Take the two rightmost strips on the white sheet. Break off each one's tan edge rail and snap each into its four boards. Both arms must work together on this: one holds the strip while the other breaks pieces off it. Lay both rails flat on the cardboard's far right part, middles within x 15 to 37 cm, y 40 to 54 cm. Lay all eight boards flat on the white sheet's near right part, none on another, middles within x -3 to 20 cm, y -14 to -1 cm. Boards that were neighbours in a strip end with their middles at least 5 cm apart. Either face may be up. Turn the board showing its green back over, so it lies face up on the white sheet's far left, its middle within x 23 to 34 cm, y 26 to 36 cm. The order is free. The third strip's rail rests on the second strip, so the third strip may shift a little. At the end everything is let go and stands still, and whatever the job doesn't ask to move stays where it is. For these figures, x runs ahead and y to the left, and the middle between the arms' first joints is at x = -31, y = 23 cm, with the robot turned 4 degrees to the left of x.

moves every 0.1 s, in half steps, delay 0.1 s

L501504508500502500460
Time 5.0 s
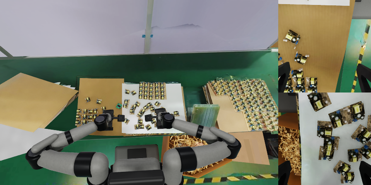C566 R533758309499600499493501600089e593670261 L447757306501600498503498400089e393670252

R499498504 L506508518500506500460
R499498504 L514520537500512500473
L522526556501520498493
L525528565501522498500e524518550
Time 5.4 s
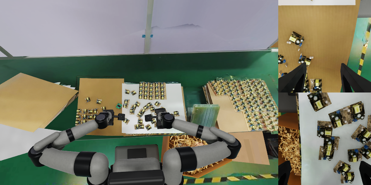C566 R533758309499600499493501600089e593670261 L448760312501600498496498400046e395672257

L523530564501522498500e526520548
L524526560503522500500
L526528558500522500500
L526530561500522500500
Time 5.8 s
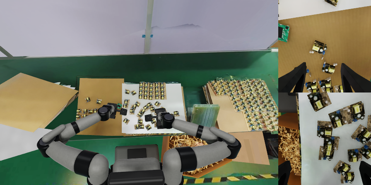C566 R533758309499600499493501600089e593670261 L451764324500600499484499401046e398676264

L526532558500520500500
L528530552500520500500
L524530547498518499500
L522526540498516499500
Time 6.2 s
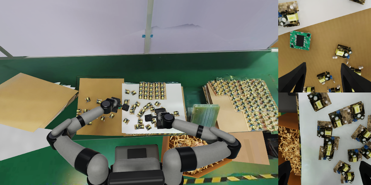C566 R533758309499600499493501600089e593670261 L454770336500600500471500404046e403682271

L516518525500512500500
L515516520500510500500
L514514521498508499500
L511514519498508499500
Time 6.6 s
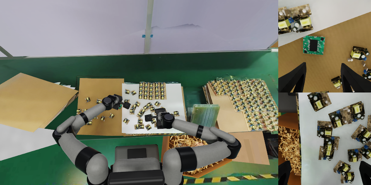C566 R533758309499600499493501600089e593670261 L456773343500600500463500407046e407685276

L513512513500508500500
L511512509500506500500
L509508505
L506506505
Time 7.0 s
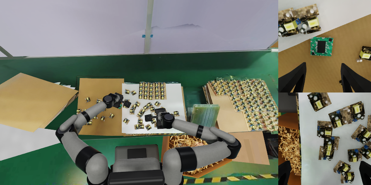C566 R533758309499600499493501600089e593670261 L457774346500600501460501408046e409687277

L506506505498504499500
L508508506
L506508505499504502500
L508508503
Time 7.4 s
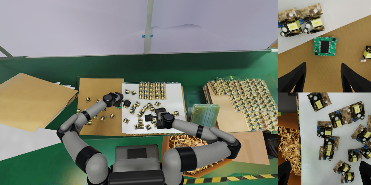C566 R533758309499600499493501600089e593670261 L457775347500600501459501409046e410688278

L508506503500504500500
L507506501
L503506500
L506504499
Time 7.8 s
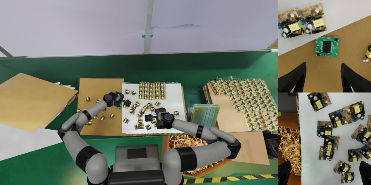C566 R533758309499600499493501600089e593670261 L457775348500600501458501409046e410688278

L506504499
L506504499
L506504499
L504502498
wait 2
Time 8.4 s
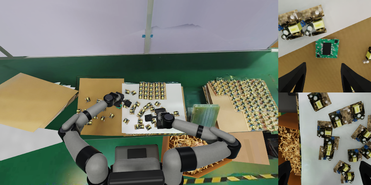C566 R533758309499600499493501600089e593670261 L458776348500600501458501409046e411689279

hold
L500510500
L498520499
L495542496498502499500
L495554496
Re491480505 L498552496
